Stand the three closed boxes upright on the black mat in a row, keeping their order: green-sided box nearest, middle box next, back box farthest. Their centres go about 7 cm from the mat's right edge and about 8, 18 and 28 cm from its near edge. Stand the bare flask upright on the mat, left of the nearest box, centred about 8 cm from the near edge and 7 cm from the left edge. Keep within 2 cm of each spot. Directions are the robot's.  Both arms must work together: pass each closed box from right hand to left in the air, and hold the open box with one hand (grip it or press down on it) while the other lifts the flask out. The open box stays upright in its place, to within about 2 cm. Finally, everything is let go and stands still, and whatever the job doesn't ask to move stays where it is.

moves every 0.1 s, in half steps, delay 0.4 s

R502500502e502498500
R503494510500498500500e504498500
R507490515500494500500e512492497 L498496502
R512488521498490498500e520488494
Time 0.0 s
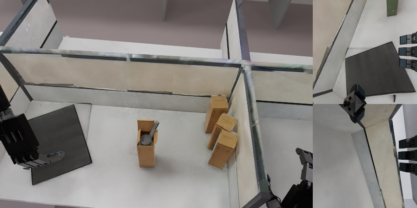C554 R611706325506562578412540474114e631694229 L384707362507562578583540461114e343664324

R516486527498488496500e525482492
R521482530497486494500e530478493
R523476536495484494500e536472493
R524472540495480492500e541466492
R524468542493478491500e543462492
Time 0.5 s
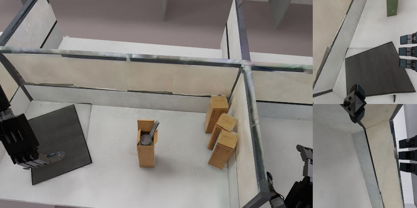C554 R613705328503563577414542469114e634691227 L384707362507562578583540461114e343664324

R524464546491476489500e548456496
R520458548491474487500e550450500
R516454551489472485500e553446505
R513452553486472483500e553440509
R507450554484472481500e554436515
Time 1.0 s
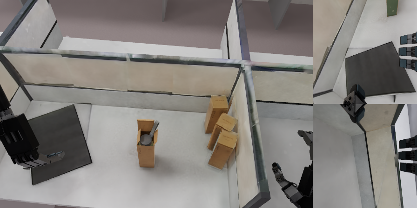C554 R618700336495567574423545455114e643684225 L384707362507562578583540461114e343664324

R499448554482472479500e552432524
R491446555480472478500e551428530
R483444556478472478500e547426538
R477444556478476478500e542424547
R469444555478478476500e537426555
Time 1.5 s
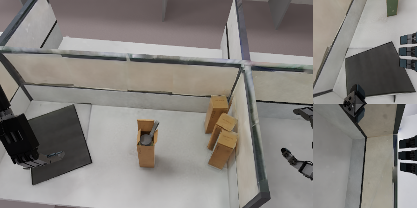C554 R622688350487578561447547429114e659667227 L384707362507562578583540461114e343664324

R461444556478480476500e529426562
R455442556482484475500e524430570
R445440555482488477500e517432575
R434436552484492481500e509438580
R428434550488494483500e499444584
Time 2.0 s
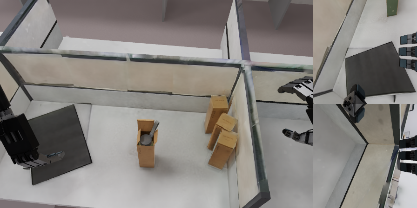C554 R618676363490590543471538412114e669649237 L384707362507562578583540461114e343664324

R420430547491496489500e494450587
R413428544493498493500e486458588
R405424536e479464586
R402420531e473474585
R399426521499500508500e469476581
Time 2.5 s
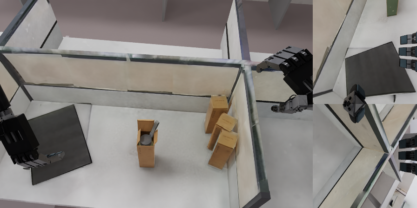C554 R601658378504596526488527404114e672631259 L384707362507562578583540461114e343664324

R408418522505504508500e465480577
R409416516505502512500e462488574
R414422505503502516500e462496566
R420424501504502520500e461500560
R430428498504502520500e462502551
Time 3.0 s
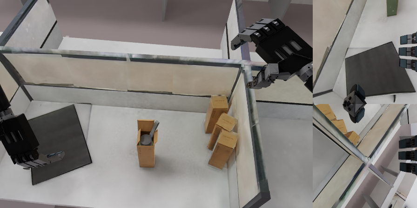C554 R576639386503597523488523404114e666624281 L384707362507562578583540461114e343664324

R441434495504502520500e466504545
R451440492504502520500e469504537
R461448493501502516500e473504530
R469456495501502514500e478504524
R479468494501500512500e485504515
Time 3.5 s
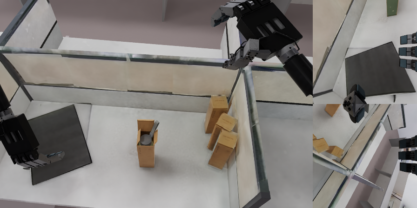C554 R555621388488596526482523404114e656623296 L384707362507562578583540461114e343664324

R490478497503500506500e493502509
R498488498e496500502
R500492498
R502492498
R502492498
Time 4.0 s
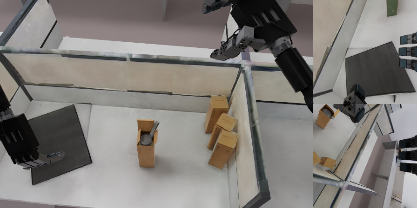C554 R546611386476593526479522405114e650624303 L384707362507562578583540461114e343664324

R502492500
R502492500
R502494500
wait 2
R496514502498502498500e496502504
R483554508491502491500e483502516
R467610513482502477500e466504529
R453666508473504464500e448508543
R447710493468504453500e430512552
R453742472465500439500e416516555
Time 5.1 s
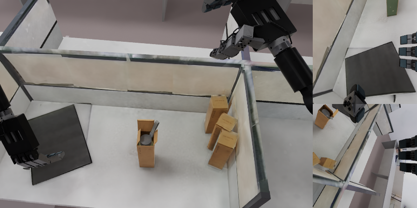C554 R545613387477594526478521405114e648625305 L384707362507562578583540461114e343664324

R471758448466496427500e402520555
R493754422471492416500e390524550
R520734408478488408500e377526545
R542698404483482401500e371526535
R559650413491478398500e366528524
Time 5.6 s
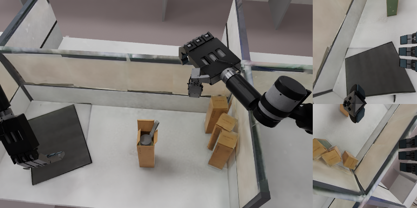C554 R536663385521598501481505402114e632628316 L384707362507562578583540461114e343664324

R562600426499474400500e367526512
R555552445506472405500e373524499
R541512462513472415500e383520490
R524482476515474424500e394516483
R507466485517476436500e408512480
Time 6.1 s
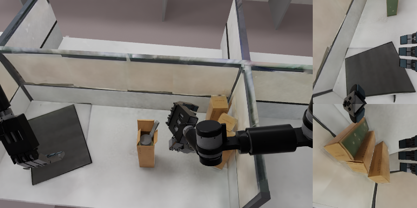C554 R546715363590544498497501400114e601634325 L384707362507562578583540461114e343664324

R495462490516482450500e424508481
R490466495513486465500e444506483
R490478497508492479500e467504489
R496492498503498492500e488502495
hold
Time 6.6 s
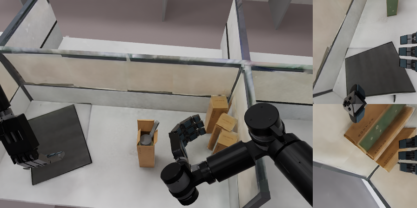C554 R555714356594474521523507403114e574639322 L384707362507562578583540461114e343664324

hold
hold
hold
R509498493500500500468
R519498486500500500468
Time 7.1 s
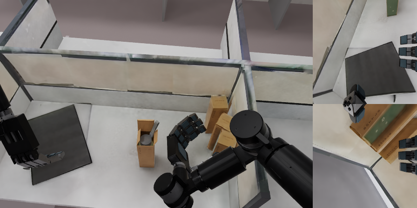C554 R553710356589461523529508405114e567639320 L384707362507562578583540461114e343664324

R521500484500500500508
R515500491
R516498495e522512504
R518498494e526514504
R520500496
R516500497
R512500503
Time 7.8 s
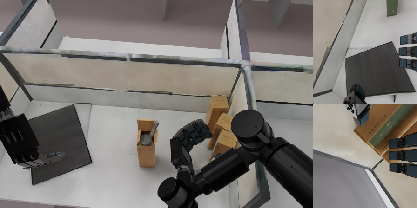C554 R557710353589460524529508405083e569640321 L384707362507562578583540461114e343664324

R511500509
R509500509
R507500509
R507500507
R507500507
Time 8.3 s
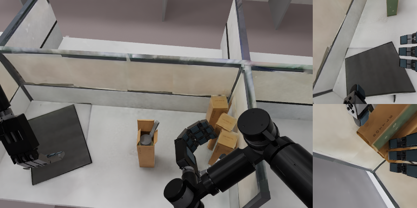C554 R561710352589460524529508405083e573641322 L384707362507562578583540461114e343664324

R507498507
R504498504
R504500500e510506501
R506500499e510508501
R506500499
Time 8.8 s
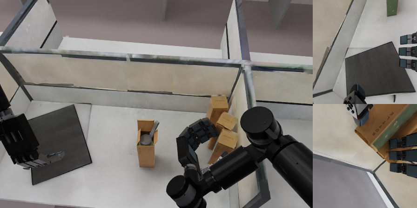C554 R562710354589460524529508405083e575640322 L384707362507562578583540461114e343664324

R504500498
R506500497
R506500497
R504500500
R504500500
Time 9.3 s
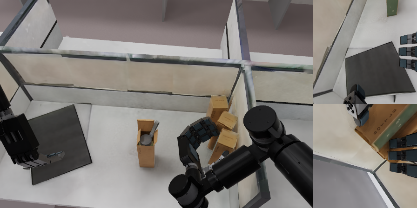C554 R564710355588460524529508405083e577640323 L384707362507562578583540461114e343664324

R506500497
R506500497
R504500500
R504500500
R506500497
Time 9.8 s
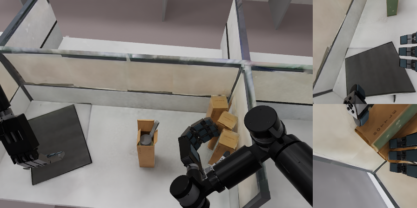C554 R564710354589460524529508405083e577641323 L384707362507562578583540461114e343664324

R504500498
hold
hold
hold
hold
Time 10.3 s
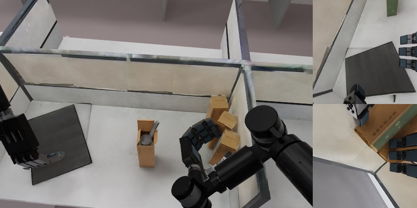C554 R566710353589460524529508405083e578641323 L384707362507562578583540461114e343664324

R500500500500500500508
R500500500500500500508
hold
hold
hold
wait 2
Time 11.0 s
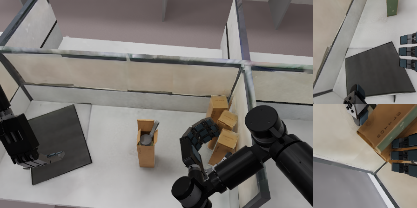C554 R566710353589460524529508405089e578641323 L384707362507562578583540461114e343664324

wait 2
R501504506500500500486
R499510512500500500486
R499508508500500500479
R500502502500500500475
R500500500500500500506
hold
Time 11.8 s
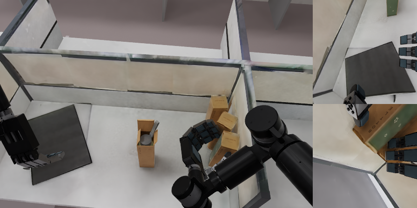C554 R566711354589461523529508405074e578641323 L384707362507562578583540461114e343664324

hold
hold
hold
hold
R495490494
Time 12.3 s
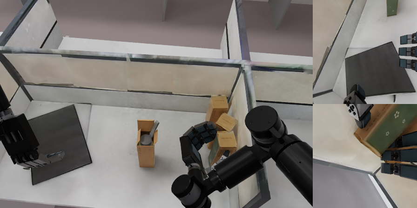C554 R566711355589461523529508405050e578641323 L384707362507562578583540461114e343664324

R489480491
R487478489
R485476491
R487476489
R487476489
R487476489
R492486495
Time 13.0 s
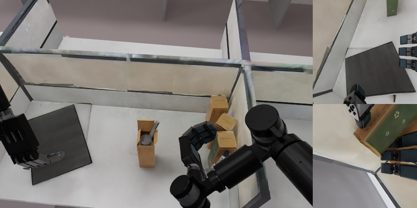C554 R564708353589461523528508404050e577640323 L384707362507562578583540461114e343664324

R498496498
R500498500
hold
hold
hold
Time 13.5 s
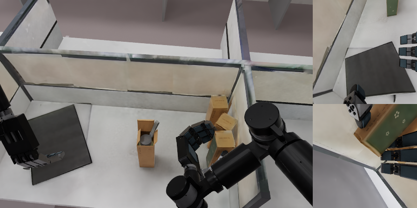C554 R562704351589461523528508404050e575637323 L384707362507562578583540461114e343664324

hold
L506500503e500500500
L523500510501496494500e504500502
L548498518505492488500e506500501
L570496524506488481500e508500503
L589490532506484477500e511498507
L601484535506480473500e515496509
L614474538505476469500e515496511
L620468538501474468500e517494511
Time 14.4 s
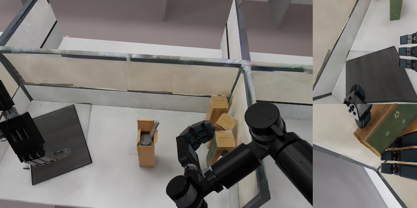C554 R562703351589461523528508404050e575637323 L391707365507560580586536465114e344664325

L620460538499472468500e519492514
L616452536495472468500e517490513
L609448535493472466500e517490513
L601446533491470469500e515490511
L589450530490472473500e515490511
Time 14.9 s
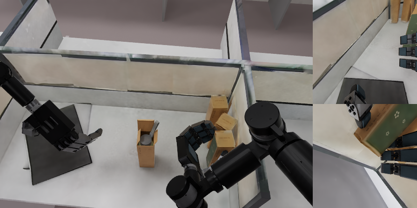C554 R562703351589461523528508404050e575637323 L416702373505556583597516483114e347663327

L577452527488474475500e515490511
L562458523488478479500e513490509
L548464520490482483500e511492507
L533474515491486487500e506494505
L519486510495492492500e504496504
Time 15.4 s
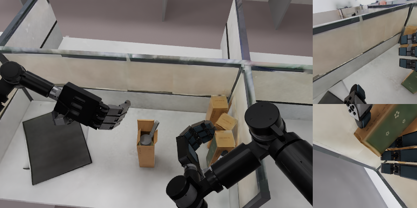C554 R562703351589461523528508404050e575637323 L446688383499562578598486512114e352660330

L508494503e502498502
hold
hold
hold
hold
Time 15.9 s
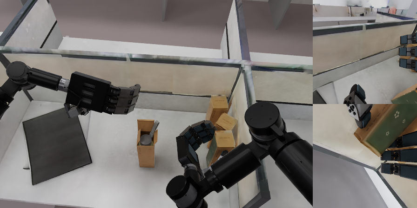C554 R562703351589461523528508404050e575637323 L455682387497568573594477526114e354659332

L504498502e502500500
L516494505498496496500e508502501
L533486507497492490500e514506503
L549478512497490486500e522508504
L564470515494488482500e531508507
L576462515492486479500e539508509
L582458519490482475500e545510508
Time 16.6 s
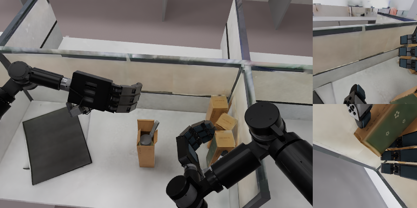C554 R562703351589461523528508404050e575637323 L456681387497568573593476527114e355659332

L588454520488480473500e549510508
L592452520486478473500e555508507
L592448518484478473500e561506507
L592450516482476473500e563506505
L590452514478476474500e564506502
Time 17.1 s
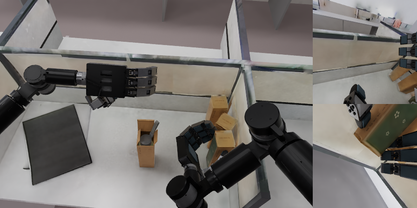C554 R562703351589461523528508404050e575637323 L476672392501574567582461542114e365661333

L585456513476476474500e566504500
L579460509476474476500e566502498
L575468504474474478500e566500494
L570474500472476480500e568498492
L564480494470476483500e566494492
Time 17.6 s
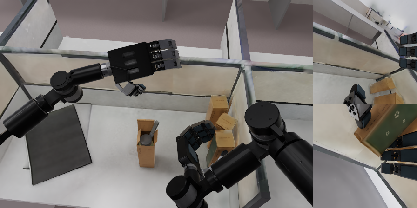C554 R562703351589461523528508404050e575637323 L499659396506584554559453566114e380663334

L557486491473478486500e561492491
L551492488477478488500e561494487
L550498478471482488500e557494485
L540500480477482494500e553490485
L536506475477484494500e545492486
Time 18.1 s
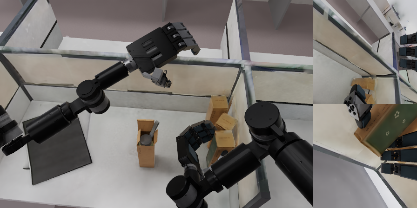C554 R562703351589461523528508404050e575637323 L517652397512593534533464587114e397662333

L528506477482486496500e539492487
L522506478484488497500e533492489
L518506480486490497500e525492492
L513504485490494499500e519494492
L507502493e512498495
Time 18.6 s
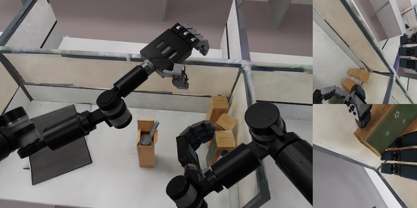C554 R562703351589461523528508404050e575637323 L528652392515598515516482597114e410660330

L504500498e504498498
hold
hold
hold
hold
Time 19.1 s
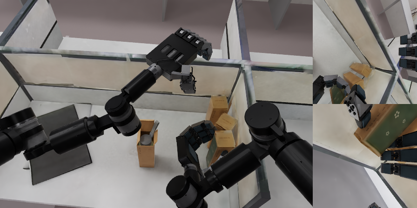C554 R562703351589461523528508404050e575637323 L532654388515599508510491599114e416659328

R492498505500496504500e500490502
R475488514501482512500e499460506
R460476522502466518500e499422508
R457468518498458520500e501394506
R470466505489454517500e504376500
R499468492485458509500e507370489
R528476481484468499500e506384481
R540482478485478493500e504410480
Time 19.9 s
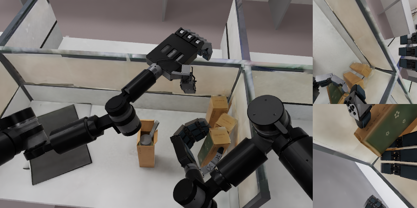C554 R556701353588470538543511410050e575626324 L532653388515599507510491599114e416659328

R533488485490488495500e505442484
R514494495e503476492
hold
hold
hold
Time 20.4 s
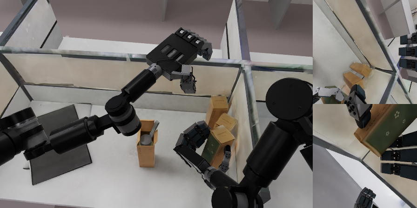C554 R558696350574481564566503425050e576599322 L532653388515599507510491599114e416659328

hold
R495498506500500502500e502498500
R478494522503494508500e510490499
R454484546505486514500e518478496
R437472566507480515500e528468494
R429456580511474515500e533460491
R429442586513468513500e539456487
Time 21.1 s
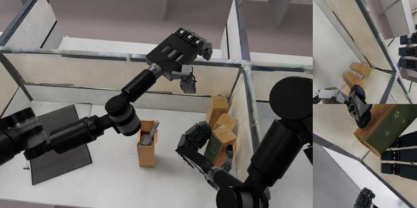C554 R560695349573482566567501426050e576596321 L532653388515599507510491599114e416659328

R435430586515466507500e543454484
R449424583516466499500e542454480
R466426575517468492500e540458480
R484432566519472486500e536464481
R495442553517478484500e531470483
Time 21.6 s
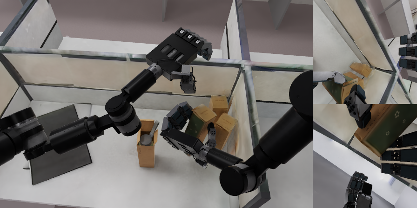C554 R542684368558485580582516445050e584587318 L532653388515599507510491599114e416659328

R501456540511484487500e525476486
R504472524507492491500e515486491
R503488510504498496500e506494495
hold
hold
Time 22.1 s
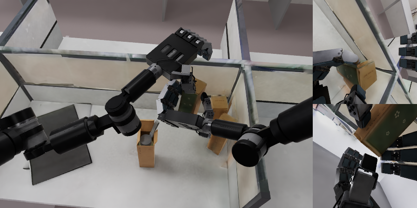C554 R536668385534469589594514469050e593577314 L532653388515599507510491599114e416659328

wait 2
R500488500 L500500500500500500476
R500476500502502498500 L500500500500500500476
R500472500 L500500500500500500506
R498474500502502498500
R500476500
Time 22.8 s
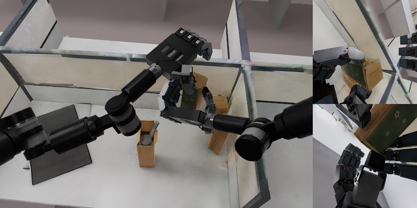C554 R536666388531466589595512471050e595576313 L532653388515599507510491599114e416659328

R498480500500502500500
R500482500500504498500
R500482498
R500484500
R500488500 Le505508494
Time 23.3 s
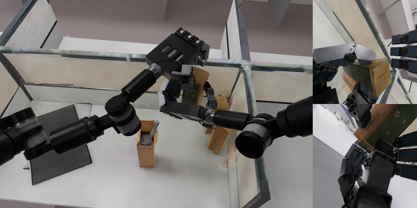C554 R537659388533465588595511469050e593570308 L532653388515599507510491599090e416659328

R496494498 L500500498500500500476e505508492
R492498495 L500500498498500498476
R491500493 L500502500500500500505
R492500495
R492500497
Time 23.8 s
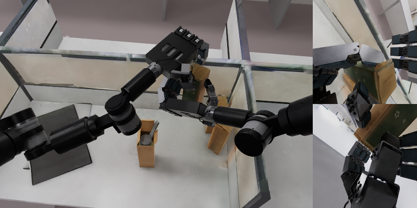C554 R537656388534465587594510468050e592567305 L531653390515599508509490599077e416659327

R496500496
L500500500500500500477
L500500500500500500477
hold
hold
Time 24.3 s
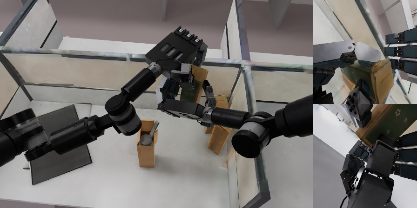C554 R535656387534465587594510467050e590567305 L531653389515599507509491599066e417659327

hold
hold
hold
hold
R504490498502502500540 L500490500
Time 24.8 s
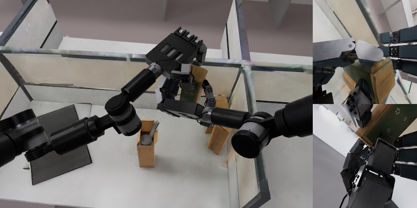C554 R535655387534465587594510468050e590566305 L531653389515599507509492599043e417659327

R510480495502502500540 L500478500
R508482497500500500517e530492493 L500482500
R502492500e526500500 L500492500
hold
hold
hold
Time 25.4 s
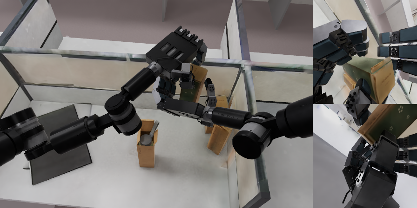C554 R535652386534463587594510468091e590565303 L531652389514599507509491599043e417659327

hold
R494514482498498502500e503506506
R477548438491490507500e510522521
R458574389485484511500e517538535
R454576363481482514500e522550542
R465554373483486516500e521548536
R481530415489492511500e514534525
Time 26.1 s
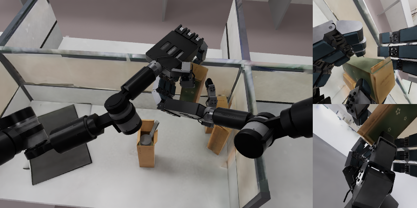C554 R534654383533465588594512469092e593566304 L531651389514599507509491599043e417658328

R493512466494498505500e505514510
R499502494
hold
hold
hold
